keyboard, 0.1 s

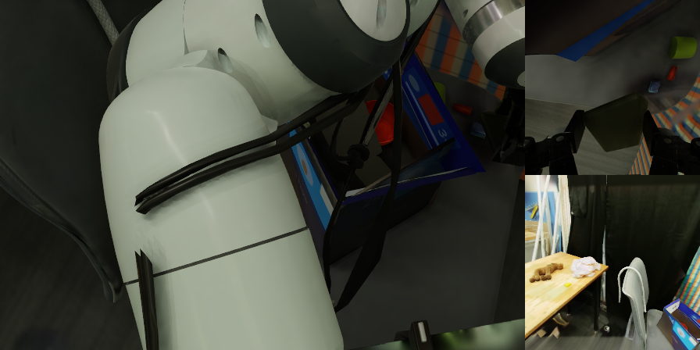R 286 1050 520, -12 99 -3, 14 5 99, 60. Camera 810, -1 91 41, 100 1 0

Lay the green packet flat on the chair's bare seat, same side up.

> a1 f9 s1 x40
